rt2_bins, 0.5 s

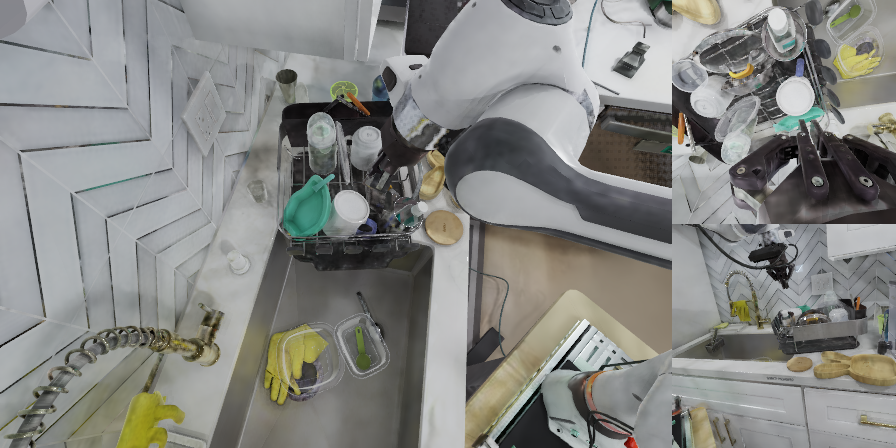R 592 158 283, 28 14 -95, -47 88 -1, 11. Camera 379 423 765, 35 -29 -89, -65 -76 0

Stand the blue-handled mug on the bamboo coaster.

0 133 128 100 135 136 119 61
